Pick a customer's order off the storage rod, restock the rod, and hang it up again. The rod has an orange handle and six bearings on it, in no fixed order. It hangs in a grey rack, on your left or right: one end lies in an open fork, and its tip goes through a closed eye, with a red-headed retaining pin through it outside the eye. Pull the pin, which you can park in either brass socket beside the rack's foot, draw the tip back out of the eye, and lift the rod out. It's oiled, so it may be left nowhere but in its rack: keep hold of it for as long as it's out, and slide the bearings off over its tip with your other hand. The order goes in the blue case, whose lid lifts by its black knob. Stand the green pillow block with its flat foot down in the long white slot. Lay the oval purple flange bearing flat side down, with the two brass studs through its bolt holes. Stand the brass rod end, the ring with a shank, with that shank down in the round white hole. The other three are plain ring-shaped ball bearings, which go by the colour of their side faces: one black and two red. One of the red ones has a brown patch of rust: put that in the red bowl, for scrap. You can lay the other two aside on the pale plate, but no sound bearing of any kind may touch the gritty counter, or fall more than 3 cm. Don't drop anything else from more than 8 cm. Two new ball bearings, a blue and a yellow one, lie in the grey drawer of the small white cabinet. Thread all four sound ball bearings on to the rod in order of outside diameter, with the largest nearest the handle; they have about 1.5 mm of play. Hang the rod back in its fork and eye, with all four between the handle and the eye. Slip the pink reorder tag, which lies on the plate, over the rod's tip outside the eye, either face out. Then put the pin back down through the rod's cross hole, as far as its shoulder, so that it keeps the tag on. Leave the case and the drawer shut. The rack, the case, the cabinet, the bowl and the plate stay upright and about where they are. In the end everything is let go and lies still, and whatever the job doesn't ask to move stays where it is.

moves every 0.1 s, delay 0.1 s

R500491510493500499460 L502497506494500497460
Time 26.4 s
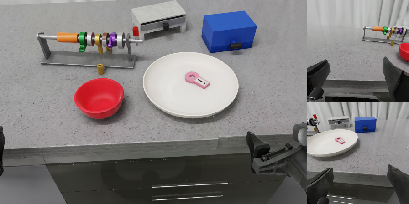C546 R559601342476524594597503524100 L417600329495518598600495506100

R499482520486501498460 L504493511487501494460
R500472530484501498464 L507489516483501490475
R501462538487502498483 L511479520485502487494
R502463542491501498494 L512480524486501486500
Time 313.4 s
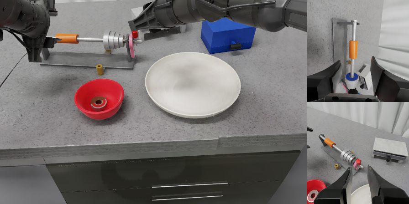C546 R496573397444547568578501563027 L447583390504569573500427569054

R504502500 L501502501
R503505501 L502501501
R503506501 L501501501
R503506501
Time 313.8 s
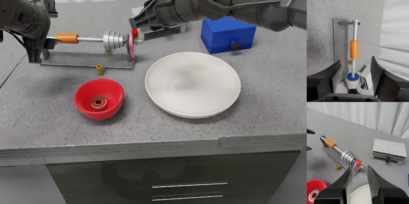C546 R497572396444546569578501563027 L447584390504569572501428569054

R503506501
R503505501
R501504501
R500503501
hold
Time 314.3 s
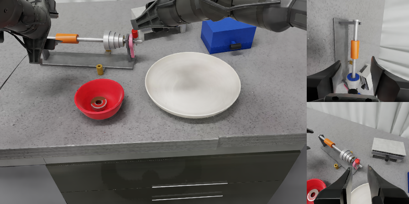C546 R497572396444547569578501563027 L447584390504569572501428569054

hold
R505508513499503500500
R510515526498506499500
R512517532497507499500
R512515536498508499509
R513514536499507499509
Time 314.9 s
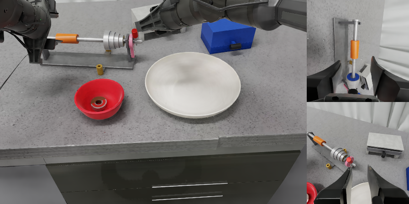C546 R501580405450551570583504556031 L447584390504569572501428569054

R512512533500507499500
R513514533500506499500
R512514534500507499500
R511512533500506499500
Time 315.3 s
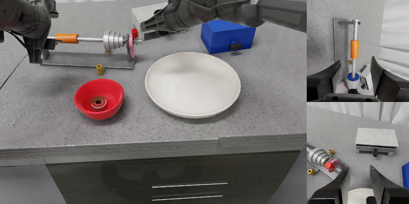C546 R506590415457556571587505549035 L447584390504569572501428569054

R510514532500506499500
R508515532500505499500
R507514529501504499500
R504516529501503499500
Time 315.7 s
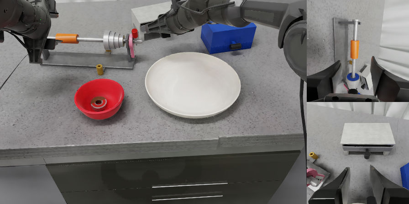C546 R509599424463559571590505543035 L447584390504569572501428569054

R502516529501503499500
R500513527502503499500
R500501518503502499500
R500490510504500500500
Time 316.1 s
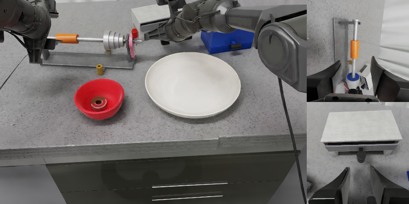C546 R510612432467563570592505538035 L447584390504569572501428569054

R499481506505499500500
R499478504505499500500
R498480508505499500500
R497482511505499500500
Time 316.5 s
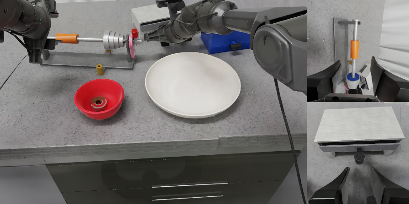C546 R510611433467563571592505538035 L447584390504569572501428569054

R496487513504499500500
R497493512
R497493513
R497491514
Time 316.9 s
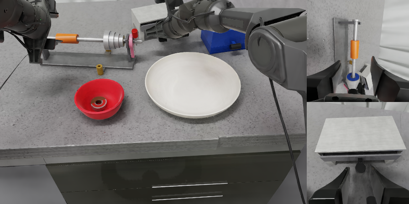C546 R508611438467561572592505538035 L447584390504569572501428569054

R497489510
R499488504
R500487501
R500486501
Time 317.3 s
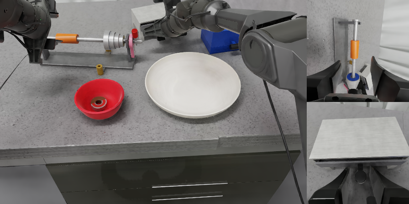C546 R508612440467561572592505538035 L447584390504569572501428569054

R500486501
R500486500
R503482492
R505477484
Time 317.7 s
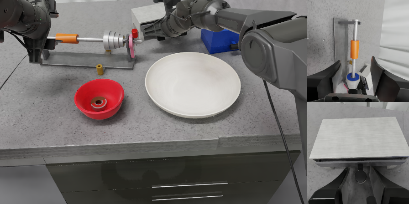C546 R508611440467562571592505539035 L447584390504569572501428569054

R507475478
R507478476
R507482475
R507485475
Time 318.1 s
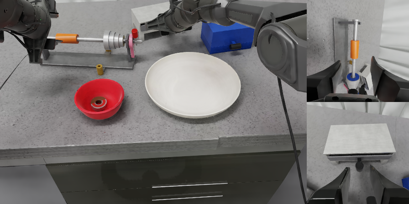C546 R510603434466560573592505539035 L447584390504569572501428569054

R504491483
R501498491
R499503496
R499506497
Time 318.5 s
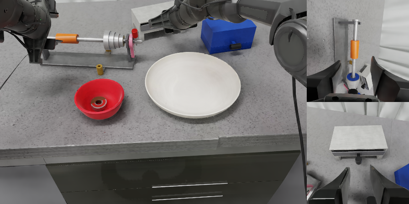C546 R512598429466559573592504539035 L447584390504569572501428569054

R498505498
R498504498
R498503499
R498502499
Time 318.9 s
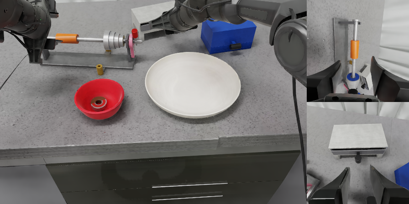C546 R513599429467560573592504539035 L447584390504569572501428569054

R498501499
hold
hold
hold
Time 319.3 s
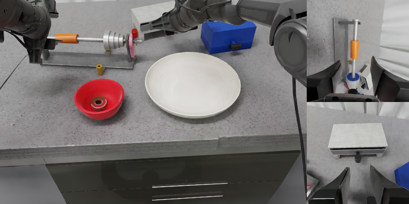C546 R513599429467560573592504539035 L447584390504569572501428569054

hold
hold
hold
hold
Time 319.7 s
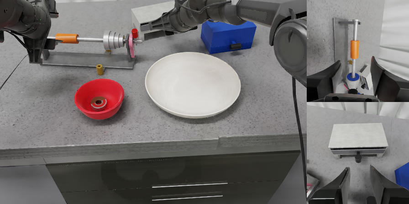C546 R512599429467560573592504539035 L447584390504569572501428569054

hold
hold
hold
hold
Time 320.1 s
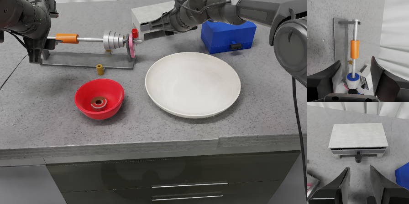C546 R512599429467560573592504539035 L447584390504569572501428569054

hold
hold
hold
hold
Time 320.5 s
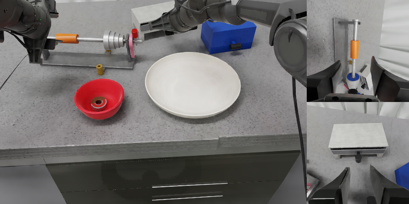C546 R512599429467560573592504539035 L447584390504569572501428569054

done
